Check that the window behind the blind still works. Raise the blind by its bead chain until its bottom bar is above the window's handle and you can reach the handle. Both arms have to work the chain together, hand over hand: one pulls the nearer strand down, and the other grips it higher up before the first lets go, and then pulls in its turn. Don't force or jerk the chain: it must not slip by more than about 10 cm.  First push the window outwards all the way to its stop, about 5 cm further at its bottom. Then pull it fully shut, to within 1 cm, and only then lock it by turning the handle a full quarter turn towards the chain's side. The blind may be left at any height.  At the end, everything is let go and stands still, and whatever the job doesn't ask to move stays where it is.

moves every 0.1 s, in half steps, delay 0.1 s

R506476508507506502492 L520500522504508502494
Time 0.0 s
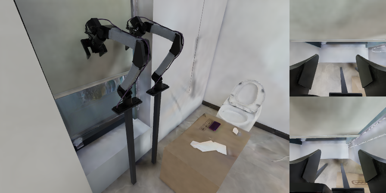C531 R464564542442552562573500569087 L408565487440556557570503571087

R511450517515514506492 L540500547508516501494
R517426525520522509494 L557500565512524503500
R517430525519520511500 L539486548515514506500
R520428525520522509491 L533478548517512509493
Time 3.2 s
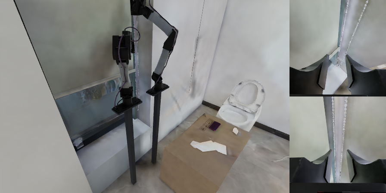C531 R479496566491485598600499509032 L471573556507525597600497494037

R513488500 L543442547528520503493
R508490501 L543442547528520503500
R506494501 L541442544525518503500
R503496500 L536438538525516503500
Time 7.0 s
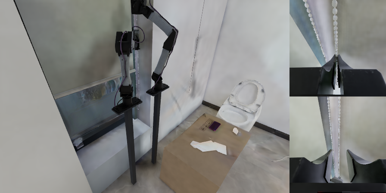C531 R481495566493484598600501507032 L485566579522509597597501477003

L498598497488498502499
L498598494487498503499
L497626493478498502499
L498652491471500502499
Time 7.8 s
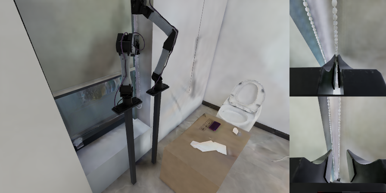C531 R481495566493484598600501507032 L485577581522506597598502478003

L498646481467500503499
L498646478467500503499
L498650478467500503499
L497660477468500505499
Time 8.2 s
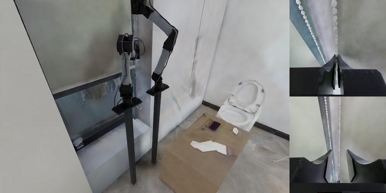C531 R481495566493484598600501507032 L485588581522509597597502478003

L498648476467500503499
L498648471467500503499
L498652471467500503499
L498660471467500503499
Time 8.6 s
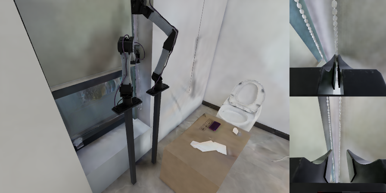C531 R481495566493484598600501507032 L485599582522513597597502478003

L498644471467500503499
L498644466467500503499
L497646464467498503499
L498656466468498505499
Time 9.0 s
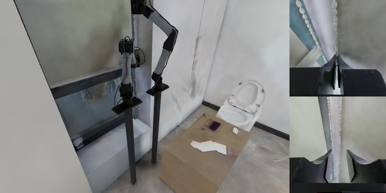C531 R481495566493484598600501507032 L485609582522516596597502478003

L497642464467500503499
L497644461465500505499
L496648460465500505499
L496656463467500503499
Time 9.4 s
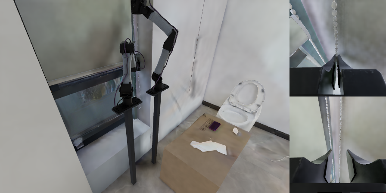C531 R481495566493484598600501507032 L485620583521519596597502478003

L496642460467500503499
L496638457467500503499
L496630460467500503499
L496628460470500504499
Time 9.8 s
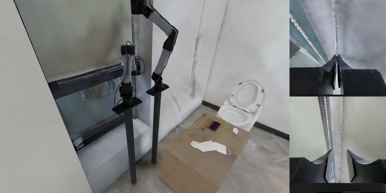C531 R481495566493484598600501507032 L485631582521523595597502477003

L496628460470498504499
L496610463471498502499
L497596464474500503499
L498586468476500502499
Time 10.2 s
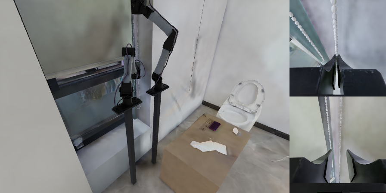C531 R481495566493484598600501507032 L485641581521528594597502478003

L496582470477500503499
L496584470476500502499
L497578467476500502499
L497580467474500503499
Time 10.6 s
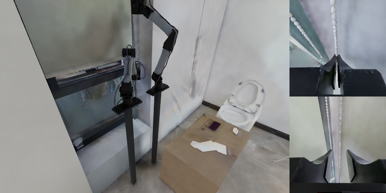C531 R481495566493484598600501507032 L485644581521528594597502478003

L497580467474500503499
L497580467474500503499
L497582464474500503499
L496580463474500503499
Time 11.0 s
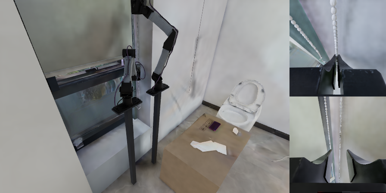C531 R481495566493484598600501507032 L485645582521529594597502478003

L496576463476500502499
L497570464476500502499
L497566464476500502499
L497566464476500502499
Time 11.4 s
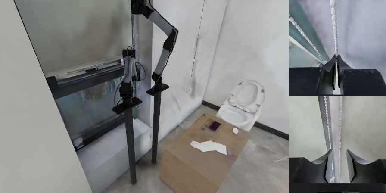C531 R481495566493484598600501507032 L485647581521529593597502478003

L497566464476500502499
L498564466478500502499
L497556467478500502499
L498546471481500502499
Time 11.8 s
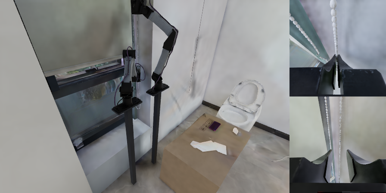C531 R481495566493484598600501507032 L485651580521532592597502477003

L497532477486500501499
L499520486490500500499
L499510493
hold
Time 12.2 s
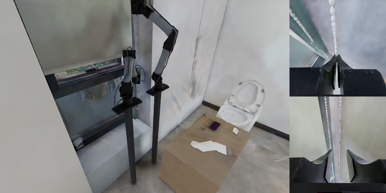C531 R481495566493484598600501507032 L484655577521539590597500477003

hold
L500494503
L500494503
L500494503
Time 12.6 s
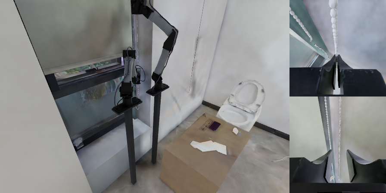C531 R481495566493484598600501507032 L484656576521540589597500477003

L500494503
L500494503
L500494503
L500494503
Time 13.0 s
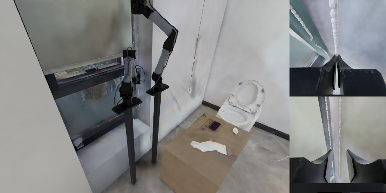C531 R481495566493484598600501507032 L484656576521540589597500477003

L500494503
L500494503
L500496503
R495496529 L500496503
R493494559 L500496503
R491494556 L500496503
R478496546500490500500 L501496502
R473494540500486500500 L501496502
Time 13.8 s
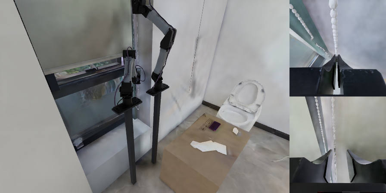C531 R482495575498485599600499502032 L484656576521540589597500477003

R479488532501488504500 L501496502
R485492522501490504500 L500496503
R492496512500494503468 L500496503
R497494505501496502468 L500496503
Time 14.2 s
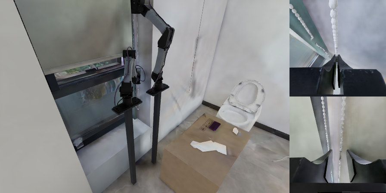C531 R480495579495485599600499505016 L484656576521540589597500477003

R497492502502496503484 L501496502
R496492501502494503500 L501496502
R496492501502494503500 L500496503
R496492501502496503500 L500496503
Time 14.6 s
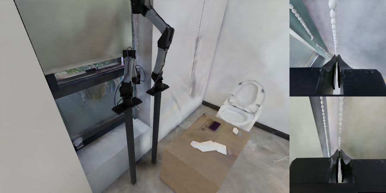C531 R480494579494485599600499506003 L484656577521539590597500477003

R497492500 L500496503
R499492498 L500496503
R499494498
R502494499 L500496503
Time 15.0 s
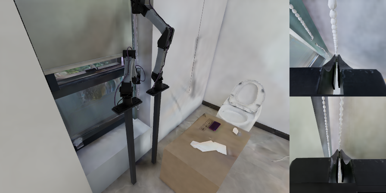C531 R479494579493485599600499507003 L484656577521539590597500477003

R502494499 L501496502503500500525
R502494499 L501496502503500500525
R502496499 L498496501503498500519
L498496501
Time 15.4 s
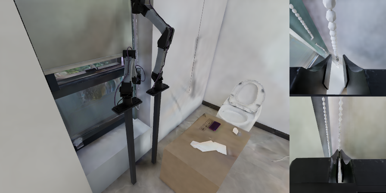C531 R479494579493485599600499507003 L484656576521540590597500477026

L500496503
L500496503
L501494504
L496484475
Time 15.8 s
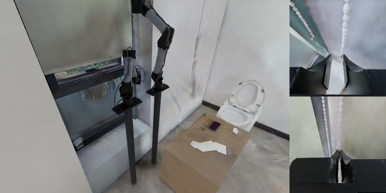C531 R479493579493484598600500507003 L484656576520540590598501478026

L487474449
L485460433
R500514500497500500498 L471418454514494499500
R500528500 L457386478524488498500
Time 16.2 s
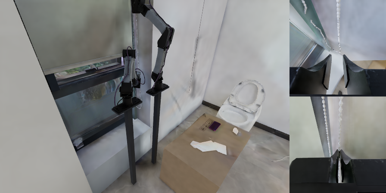C531 R479493579493484598600500507003 L483661561520549585598499478026

R502538499494500499498 L443384487526482500500
R505554496492500499498 L432398483521478501500
R502576499488500494498 L430410479517474499500
R497596502485500491498 L427416479516472500500
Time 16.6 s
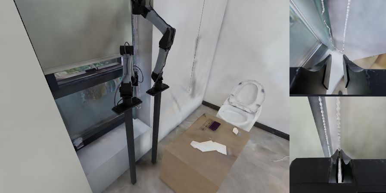C531 R480496578493483598600505508003 L474650555512544589599501487026

R492614506482500487498 L425416480514470499500
R491622507480500488498 L424420479513470500500
R492624506480502488498 L422426473509468498500
R497624505480502488498 L420436467506468498500
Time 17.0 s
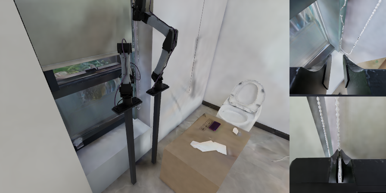C531 R479512578492489599600504508003 L461638551496538592600502503026

R498624504478502489498 L422444463503468498500
R501624502480502491498 L422448460502468499500
R501624502480502491498 L425450458502468499500
R504626502480502488498 L424450456504468499500
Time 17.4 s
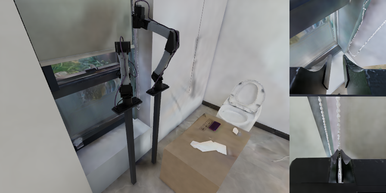C531 R479525578492495600600504508003 L451631546484536592599503516026

R502626503480502488498 L424452456506468501500
R504628502480502488498 L424454453506468501505
R503628500478502489498 L425452455508470501505
R503628500478500489498 L427448453510470502500
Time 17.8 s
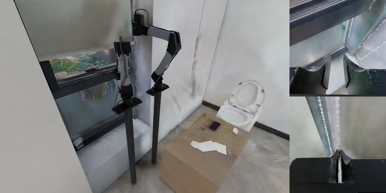C531 R479541578493501600600504507003 L439625540469533589595503532030

R504628499478500489498 L427448453514470504500
R504630499478500489498 L428448452515470506500
R505628496480500491498 L428446452516470507500
R505620496481500489498 L427438453520472509500
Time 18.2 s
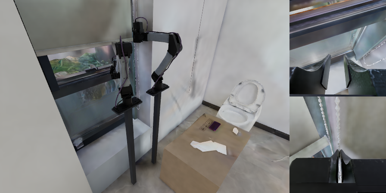C531 R479556578493507599600504507003 L427619532455528585589504546030

R506612495481498489498 L425430455524472511500
R507600497483498491498 L427428456527472514500
R507586497485500491498 L434424463528474516500
R506572495487500490498 L442424469528478516500
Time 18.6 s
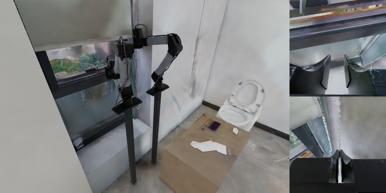C531 R479567578493512599600504507003 L416615525442522579581504558030

R506562495487500490498 L450424476525482516500
R506558495488500489498 L457430478524484514500
R506558495488498489498 L465436482521488514500
R508560494487498487498 L470440485520488512500
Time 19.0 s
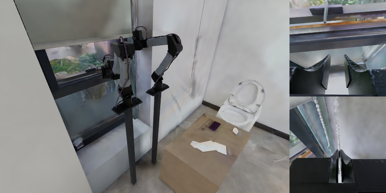C531 R479570578493512599600505507003 L409610521436515575576503565030

R508558494486498486498 L474444487519490511500
R511558494487500487498 L483450491517494509500
R511560494486500486498 L487452493516496510500
R511566494486500486498 L492454496515496509500
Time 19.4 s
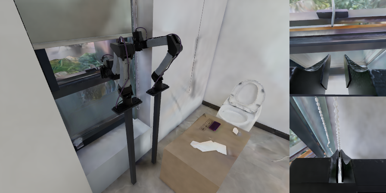C531 R479572578492513599600506507003 L407608520433512573574503567030

R511564494486500486498 L493458498515498509500
R512564496486500486498 L493460498513498507500
R512558496486500486498 L493460498513498507500
R512552496488500484498 L495466497512498506500
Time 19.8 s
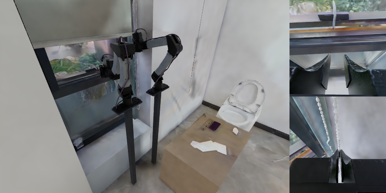C531 R479574578492514599600506507003 L407606520433509573574503568030

R509550495488500484498 L496476498508498504500
R509550495488500484498 L498488501
R509550495488500484498 L500498500
R509550495488500484498
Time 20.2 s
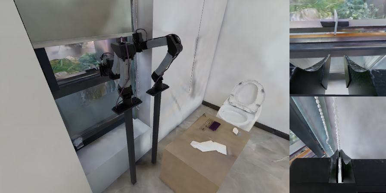C531 R479574578492514599600506507003 L406602520432505573573501568030

R509546495489500486498
R508538494490500488498
R506526495493500491498 L500504500
R505514496495500494498
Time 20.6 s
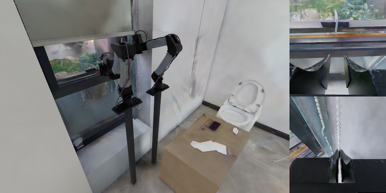C531 R480580578493519598600500507003 L406602520432505573573501568030

R502506499
L501504502
hold
L501504502
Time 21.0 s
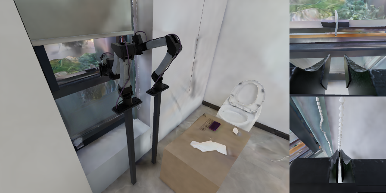C531 R480581577494520598600499507003 L406602520431505573573501569030

L501504502
L501504502
hold
hold
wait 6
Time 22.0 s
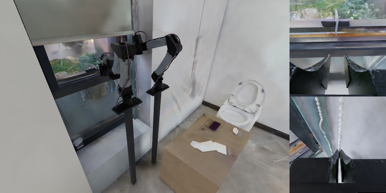C531 R480581577494520598600499507003 L406602519431505573573501569030

hold
R498496501501500502524 L476502522
R498496501501500502524 L454504542
R498496501501500502519 L448502550
R501488502 L438490554505500503500
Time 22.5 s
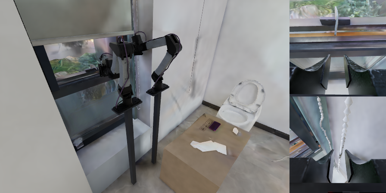C531 R480582577493522597600498508025 L400607524431511571572502570030

R501486502504500505500 L438480557508502507500
R501486502504500505500 L443478556509504508500
R500486500504500505500 L442480559509506508500
R500486500504500505500 L439484562508506507500
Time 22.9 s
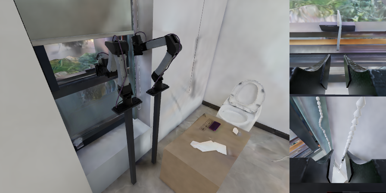C531 R480582577493522597600498508025 L391607533430510571571502570030

R500486500504500505500 L444484558508506507500
R501482479 L450486550508506507500
R502478458 L461494541504506505500
R507480441501500502500 L465498536502506503500
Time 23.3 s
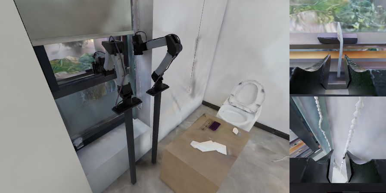C531 R480579574491519598600501509025 L383605540430507571571501570030

R511488430496500498500 L468498533502504503500
R517496432485496491505 L468504528
R520498433477490488505 L468510528
R520494433472484487508 L467514526
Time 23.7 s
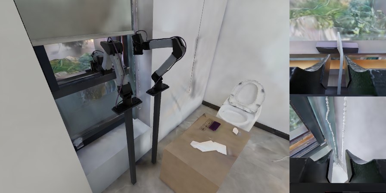C531 R480578565486524596599502514029 L381604543430504571571501570030

R517496428466476486505 L459512532
R510506446472480487500 L450512540
R507514464480486488500 L444512545500504500500
R502518478487492490500 L441512547
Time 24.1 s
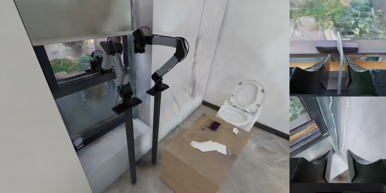C531 R481577558479535591598501522034 L378604546430504572572501570030

R500510484492494493500 L441512545
R498502488496496495500 L441512545
R497498490498496497500 L440510543
R498494494 L440510540
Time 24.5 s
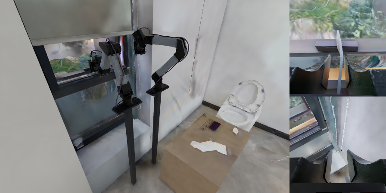C531 R481579556478538590597500523034 L375604549431505572572501569030

R499492498 L443510538
R500496500 L446510535
L448508531
L453508527
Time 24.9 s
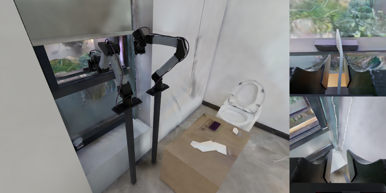C531 R482578556478538590597500524034 L373605551431505572573501569030

L453508527
L453508527
L453508527
L453508527
L451510529
L470502514493502495500
L487498503487502490500
L493496498484502487500
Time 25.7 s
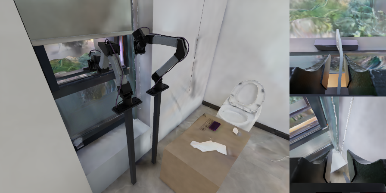C531 R482578556478538590597500524034 L373605551432508572573501569030

L502490490484502487493
L513482484488502489493
L518476481490504490495
L519470482491504492500
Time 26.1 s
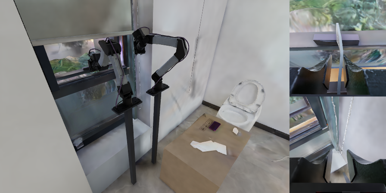C531 R482578556478538590597500524034 L374606550433519571573502568024

L519480482492504493500
L517490486494504492500
L517494489494504492500
L518494488494504492500
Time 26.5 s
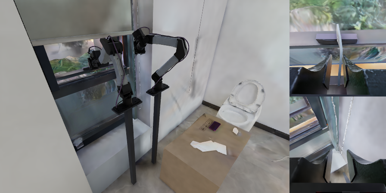C531 R482578556478538590597500524034 L376604548433524571573502568024

L521488488495504494500
L520484489496504495500
L516486495
L512492496
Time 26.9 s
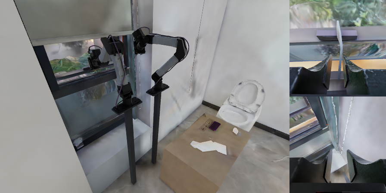C531 R482578556478538590597500524034 L378603546434528570573502568024

L509496498
L509494498
L508490501
L508490501
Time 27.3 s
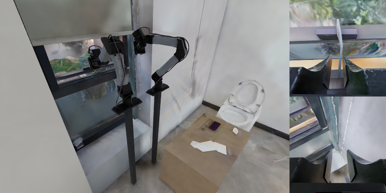C531 R482578556478538590597500524034 L378604546434529570573502568024

L508494501
L506500501
L504506499
L503506500
